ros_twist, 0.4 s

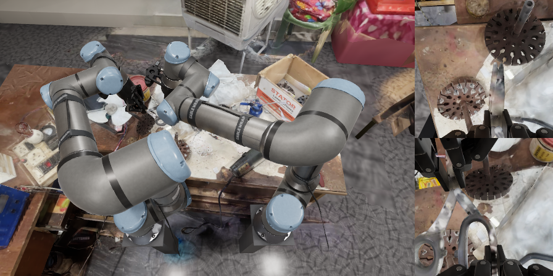R 438 162 230, 8 25 -97, 95 -32 -1, 10. L 421 263 225, -5 -31 -95, 99 -15 0, 16. Camera -187 -4 1056, 49 0 -87, -1 -100 -1

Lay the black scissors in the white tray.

right_twist: {linear: {x: -0.018, y: -0.045, z: 0.097}, angular: {x: 0.00, y: 0.00, z: 0.00}}
right_gripper: {position: 0.023}
left_twist: {linear: {x: 0.007, y: 0.026, z: -0.003}, angular: {x: 0.02, y: 0.02, z: -0.02}}
left_gripper: {position: 0.000}
